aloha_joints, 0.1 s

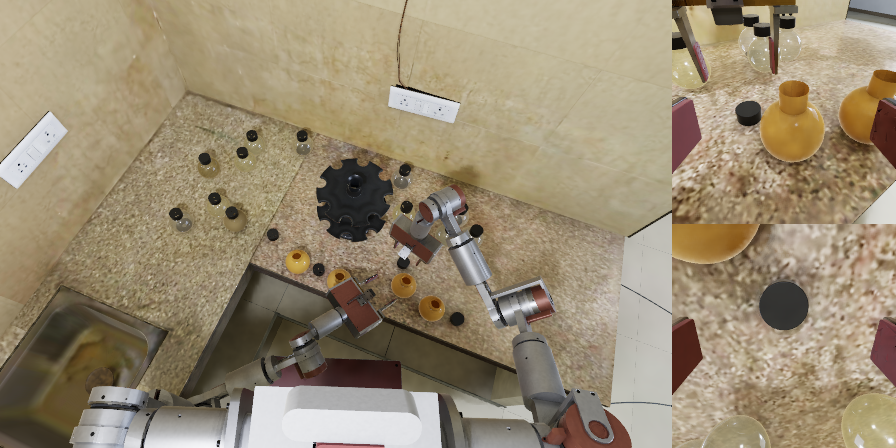R joints 153 -82 -129 -64 41 112 -108, 532 -212 93, 0 0 -100, 64 77 0, 83. L joints -83 -97 158 -101 30 34 -21, 394 -123 137, 57 -77 -30, -81 -59 0, 84. Camera 39 29 1300, 44 0 -90, 3 -100 2
[-1.451, -1.686, 2.757, -1.758, 0.527, 0.586, -0.370, 1.00, 2.665, -1.429, -2.245, -1.111, 0.714, 1.962, -1.886, 0.99]

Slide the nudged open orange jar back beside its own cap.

[-1.424, -1.641, 2.763, -1.869, 0.489, 0.638, -0.324, 1.00, 2.665, -1.429, -2.245, -1.111, 0.714, 1.962, -1.886, 1.00]
